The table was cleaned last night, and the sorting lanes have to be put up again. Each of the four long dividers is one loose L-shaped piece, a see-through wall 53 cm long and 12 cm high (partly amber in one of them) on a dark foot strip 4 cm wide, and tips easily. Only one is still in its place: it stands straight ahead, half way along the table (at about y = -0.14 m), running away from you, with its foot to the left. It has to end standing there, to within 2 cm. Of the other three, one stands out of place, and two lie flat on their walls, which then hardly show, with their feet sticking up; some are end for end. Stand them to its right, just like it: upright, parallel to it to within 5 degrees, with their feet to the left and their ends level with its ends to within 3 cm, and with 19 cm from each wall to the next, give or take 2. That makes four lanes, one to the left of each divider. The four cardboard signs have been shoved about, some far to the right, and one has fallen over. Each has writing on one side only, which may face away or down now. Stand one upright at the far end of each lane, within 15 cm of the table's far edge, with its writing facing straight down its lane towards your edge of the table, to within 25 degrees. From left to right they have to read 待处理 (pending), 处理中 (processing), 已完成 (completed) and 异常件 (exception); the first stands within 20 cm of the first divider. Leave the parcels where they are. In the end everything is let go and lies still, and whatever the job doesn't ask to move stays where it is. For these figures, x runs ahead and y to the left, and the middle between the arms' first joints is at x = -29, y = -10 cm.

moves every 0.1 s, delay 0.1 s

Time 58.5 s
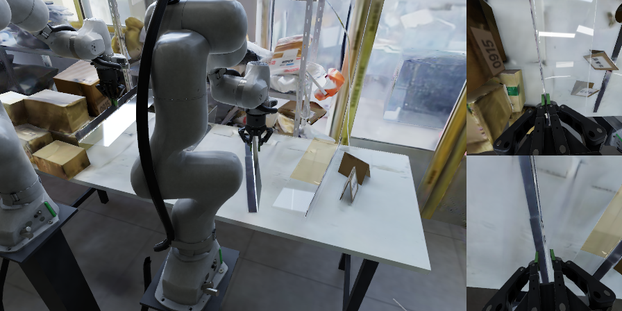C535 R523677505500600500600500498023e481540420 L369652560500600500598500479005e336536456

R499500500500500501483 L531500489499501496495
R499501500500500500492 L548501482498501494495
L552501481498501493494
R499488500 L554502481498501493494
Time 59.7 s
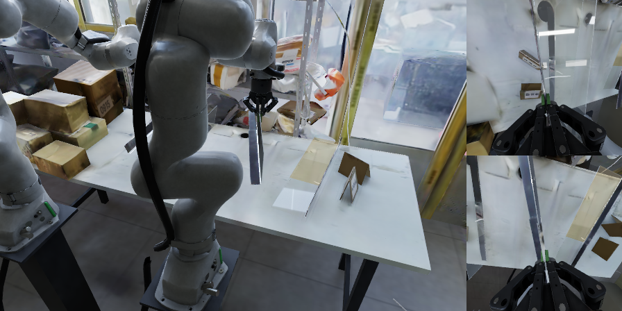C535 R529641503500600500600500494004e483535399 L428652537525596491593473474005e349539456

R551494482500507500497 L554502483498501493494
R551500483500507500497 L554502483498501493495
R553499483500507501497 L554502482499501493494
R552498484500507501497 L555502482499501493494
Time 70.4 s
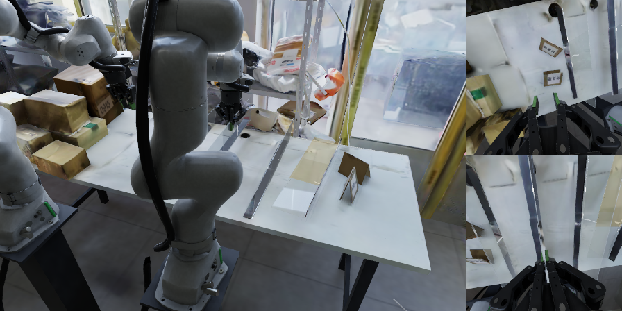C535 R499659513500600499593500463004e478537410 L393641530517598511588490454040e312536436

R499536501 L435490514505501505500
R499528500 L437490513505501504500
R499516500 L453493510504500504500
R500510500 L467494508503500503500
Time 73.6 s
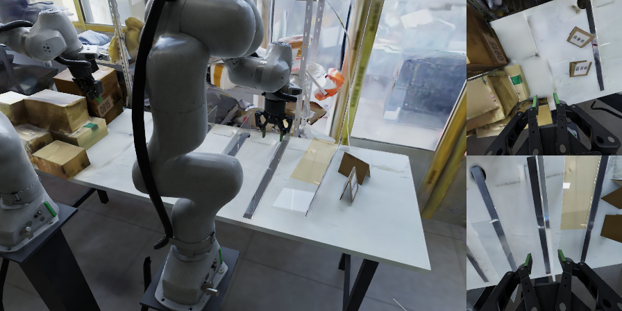C535 R542658493500600500592500461063e485536404 L361636537510598519588500453040e299541424

R560501474
R561501474
R561502473500501501500
R561502474
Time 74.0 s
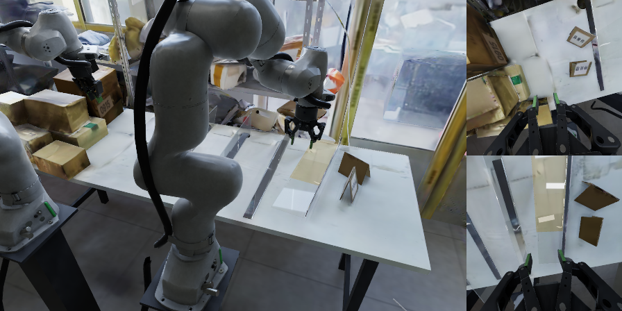C535 R567659481501600500591500459063e490538408 L361636537510598519588500453040e299541424

R561508475
R560513475499501500500
R555524477
R551528480
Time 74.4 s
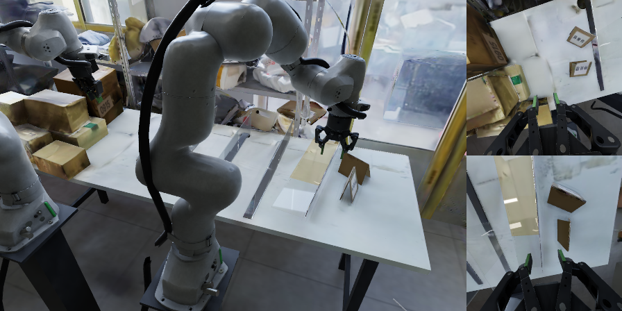C535 R592663470500600500591499458063e498543417 L361636537510598519588500453040e299541424

R537524487
R528518491
R511506498
R504502499
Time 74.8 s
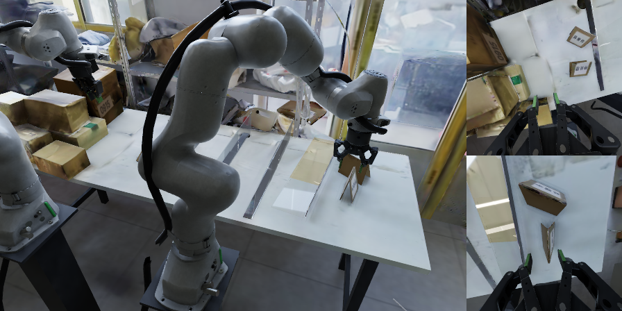C535 R606672464500600499591499458063e507550425 L361636537510598519588500453040e299541424

hold
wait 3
R503510500500503500500
R506521499500505500500
R508530500500505500500
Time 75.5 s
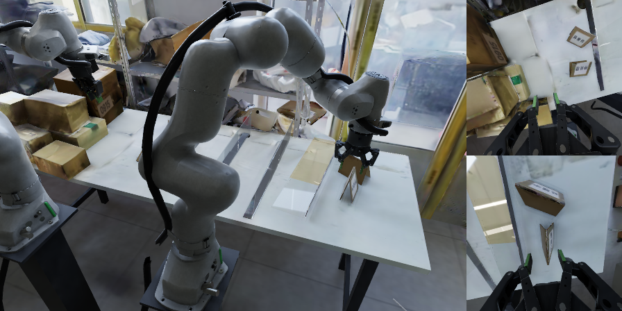C535 R607674464500600500590500455063e508551426 L361636537510598519588500453040e299541424

R507530502500504500500
R504522502501502500460
R502519501501501500460
R501511501500500500460
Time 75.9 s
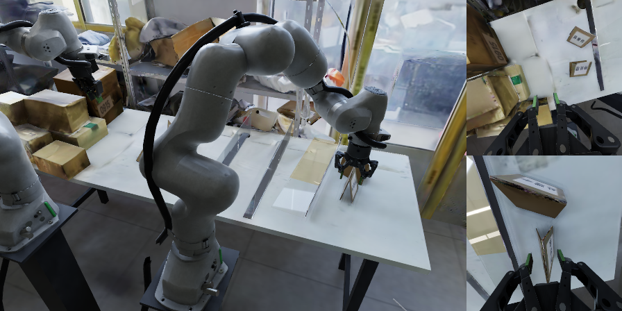C535 R608685464500600500587500451056e513557430 L361636537510598519588500453040e299541424

R501504501500500500460
R501499502500500500460
R501499500500500500469
R500500500500500500479
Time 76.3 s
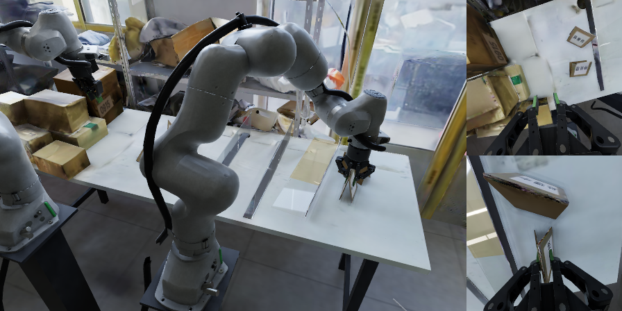C535 R609687464500600500587500451020e514558431 L361636537510598519588500453040e299541424

R500500500500500500482
R500486500500500500482
R500471500500500500482
R499449499
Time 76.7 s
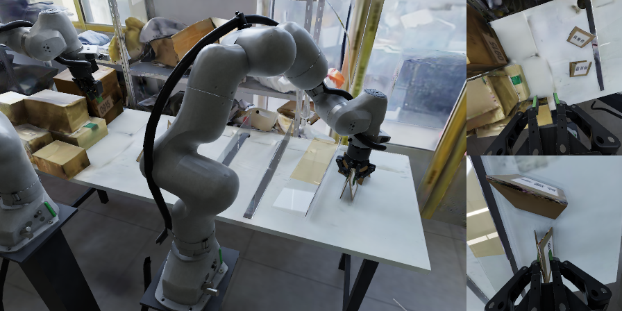C535 R609684464500600500587500451019e513556430 L361636537510598519588500453040e299541424

R499440499
R499437499
R499438499
R499453499
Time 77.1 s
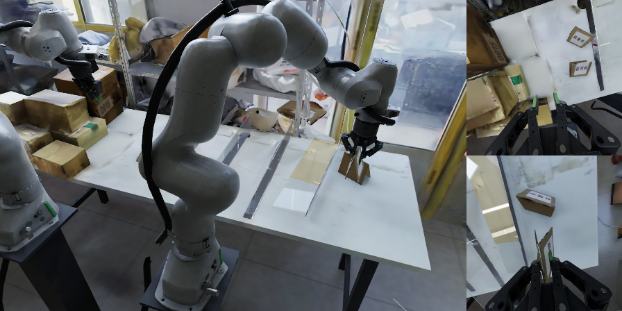C535 R609659464500600501587500451019e506548421 L361636537510598519588500453040e299541424

R500467499
R500488499
R501497499
hold
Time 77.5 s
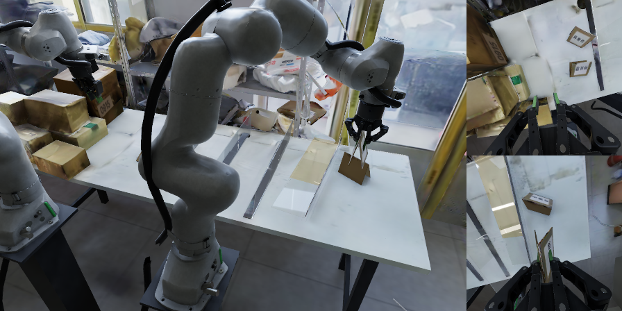C535 R609648464500600501587500451019e503545417 L361636537510598519588500453040e299541424

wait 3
R489501514499506500490
R479501527499513500490
R465501544500519500490
R461499548500523500490
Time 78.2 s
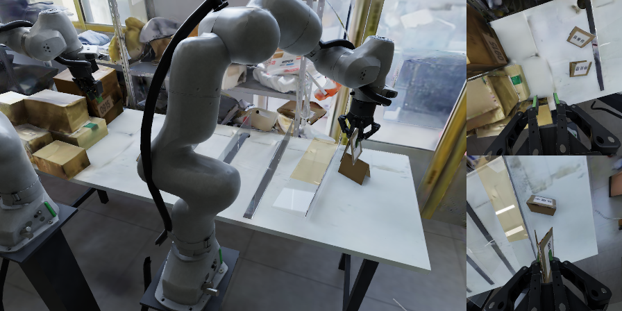C535 R603648472500600500580500440018e501545419 L361636537510598519588500453040e299541424

R458499550500524500490
R458500551499524499490
R459501550500524499490
R461501550500524500490
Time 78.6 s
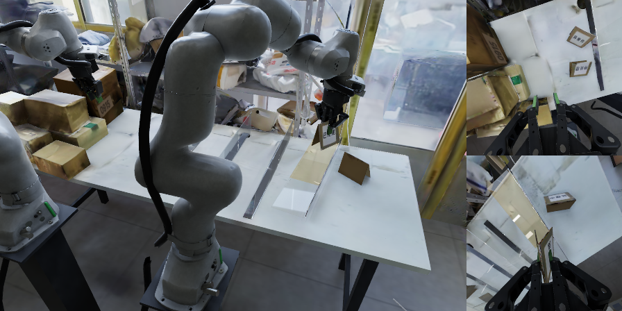C535 R585648493500600500554500416018e496544423 L361636537510598519588500453040e299541424

R461501551500524500490
R461501552500524500490
R459500552500524500490
R460500551500524501490
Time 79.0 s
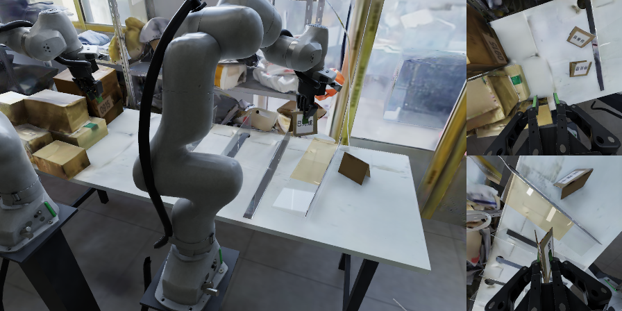C535 R568649515500600500521500402018e491547429 L361636537510598519588500453040e299541424

R461500552499524501490
R460501553499524500490
R461500551500523500490
R462500549500522500490
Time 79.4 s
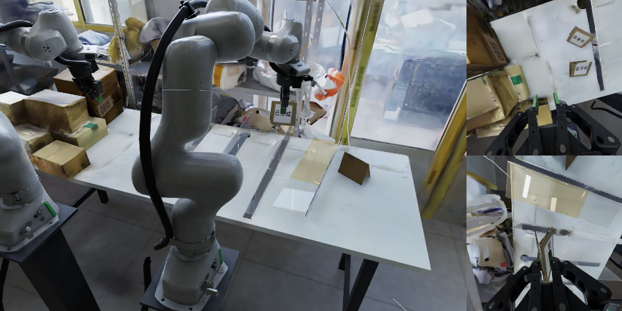C535 R551649536500600500485500401018e487552439 L361636537510598519588500453040e299541424

R472499537500517501490
R481500527500512500490
R493500511500506501490
R498499502
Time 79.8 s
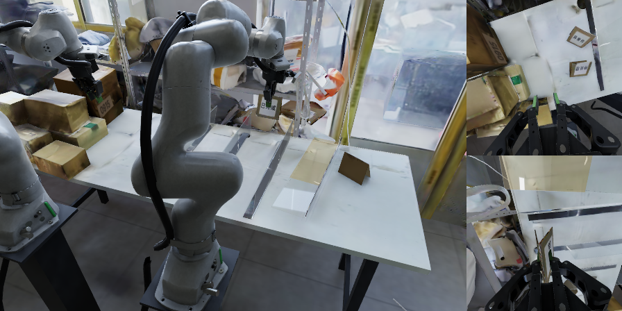C535 R540649550500600500464500407018e484558446 L361636537510598519588500453040e299541424

hold
hold
hold
hold
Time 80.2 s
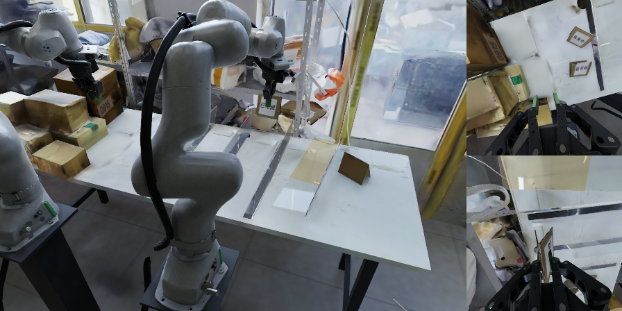C535 R540649550500600500463500407018e484559447 L361636537510598519588500453040e299541424

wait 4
R501513500
R503525500
R503540500
R501544501
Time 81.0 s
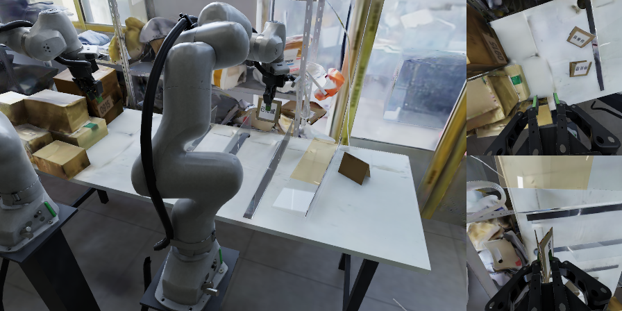C535 R540656550499600499463499407018e484560448 L361636537510598519588500453040e299541424

R497544501
R496543502
R495537502
R496532502
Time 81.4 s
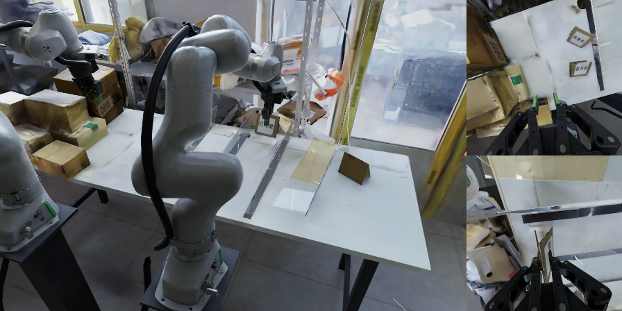C535 R539674550499600499463499407018e485566453 L361636537510598519588500453040e299541424

R496524502
R496521502
R498514502
R499509501
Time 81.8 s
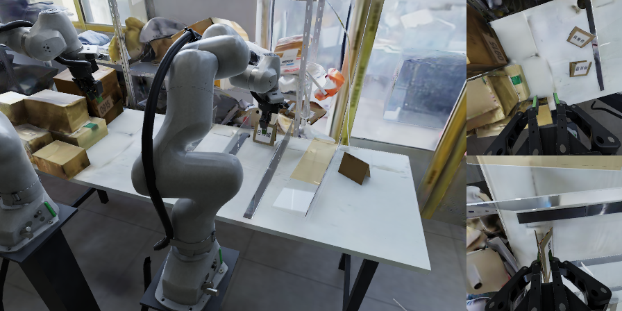C535 R538684551499600500463499407018e485570456 L361636537510598519588500453040e299541424

R501505500
R500504500
R500503500500500499535
R500502500500500499535
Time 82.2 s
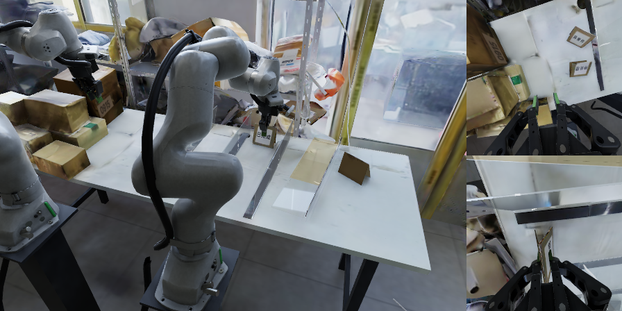C535 R538687551499600500463499407018e485571456 L361636537510598519588500453040e299541424

R500500500500500499535
R501500500500500500526
R501500500500500500517
R501500500500500500507
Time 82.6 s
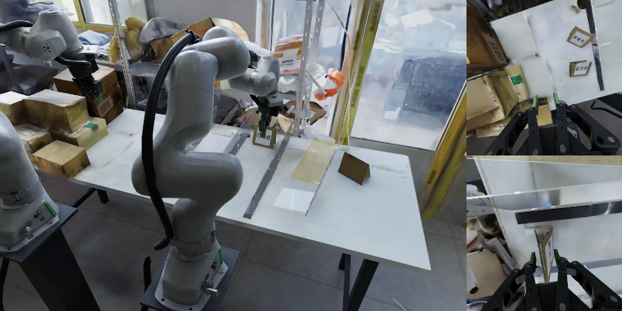C535 R538687551499600500463499407050e485571457 L361636537510598519588500453040e299541424

hold
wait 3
R500485500
R500470500
R499449498
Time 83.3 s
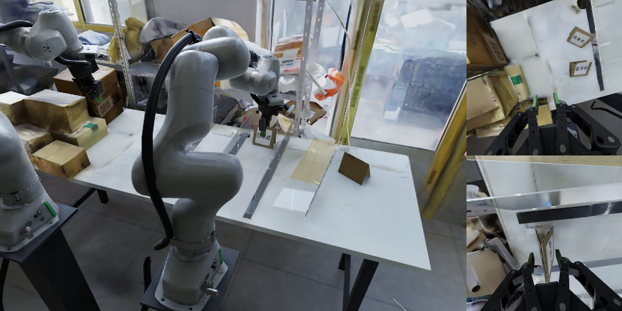C535 R538684552499600500464500407054e485570456 L361636537510598519588500453040e299541424

R499441497
R509446491500502499522
R519454484499504499522
R538478470499506500520
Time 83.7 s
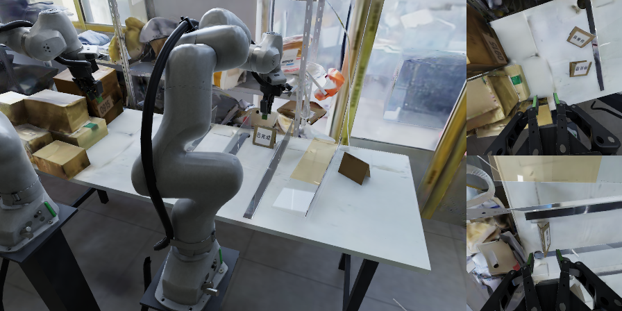C535 R540662550500600501462500408060e485562449 L361636537510598519588500453040e299541424

R548494463499508500510
R556505459500509500500
R552503462501509500500
R550499463501509500500
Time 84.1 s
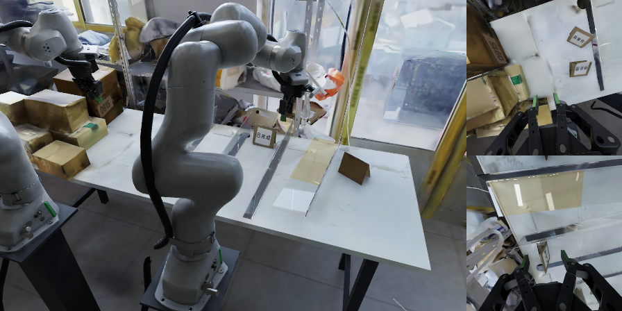C535 R560659535500600500451499413076e491558444 L361636537510598519588500453040e299541424

R551500462500508500500
R552501462500508500500
R552501463500509500500
R552502463500509500500
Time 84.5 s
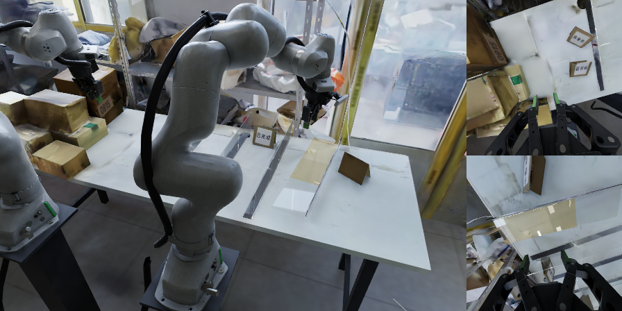C535 R582659519500600500440500420075e498558441 L361636537510598519588500453040e299541424

R552503463500508500500
R551510464500508500500
R551517465500509500500
R545528469500508501500
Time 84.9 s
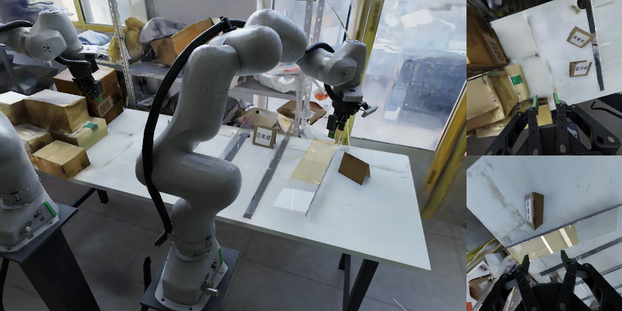C535 R604661503500600500430500429075e507562440 L361636537510598519588500453040e299541424

R542533473500506500500
R530528481500504500500
R522519488500503500500
R508506497
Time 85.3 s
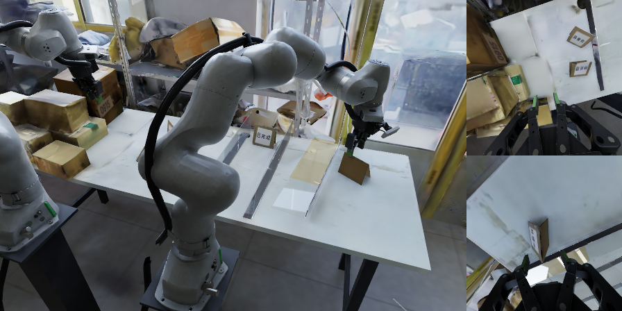C535 R620674492500600500424500435075e517570442 L361636537510598519588500453040e299541424

R502501499
R498499501
hold
hold
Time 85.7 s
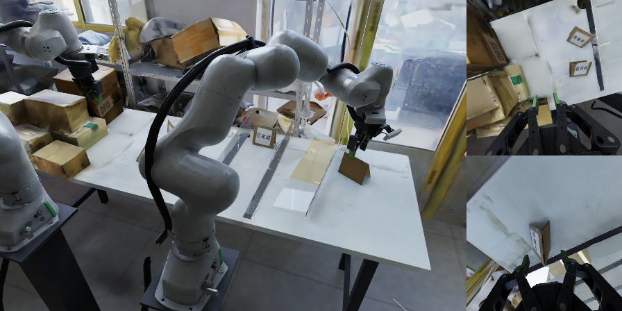C535 R621675492499600500424499435075e519572442 L361636537510598519588500453040e299541424

hold
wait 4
R503511501500502500500
R505522502500503500500
R507531503
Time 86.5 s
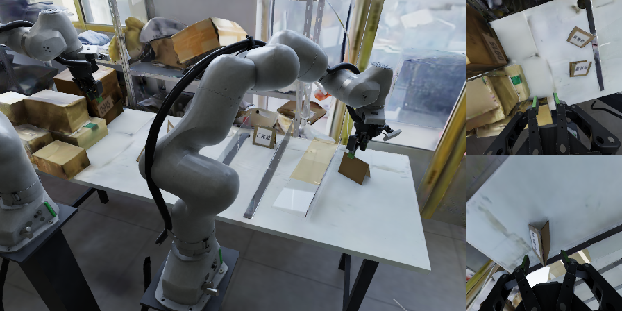C535 R621676491499600500422499437075e519572442 L361636537510598519588500453040e299541424

R507530504501502499500
R504522503501501500460
R501519502501500500460
R501511501500500500460
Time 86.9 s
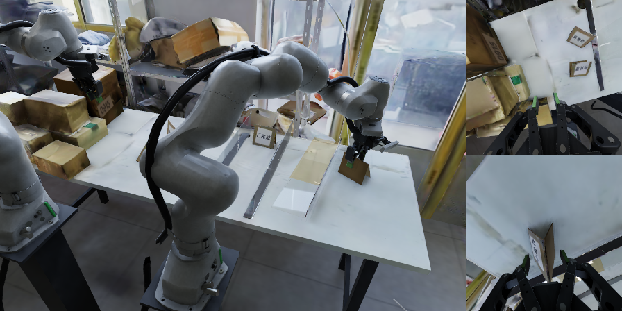C535 R622688492500600500421499439068e522578444 L361636537510598519588500453040e299541424

R502504501500500500460
R501499501500500500460
R501499500500500500460
R501501499500500500467
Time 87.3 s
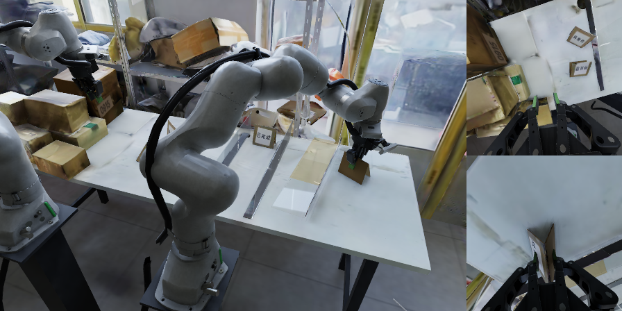C535 R622689492500600500421500439033e522579444 L361636537510598519588500453040e299541424

R501500500500500500468
R501486500500500500468
R501471500
R500449499
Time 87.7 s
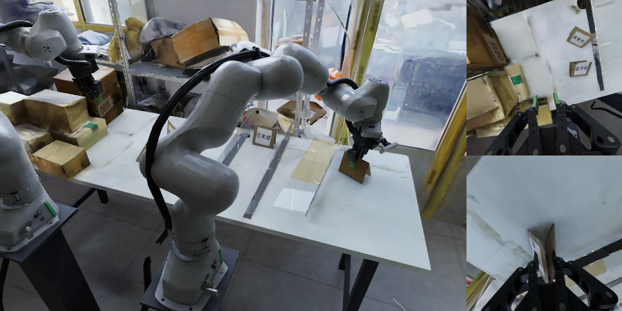C535 R623686493500600500421500439033e522578444 L361636537510598519588500453040e299541424

R499440499
R499438500
R500440500
R500454499
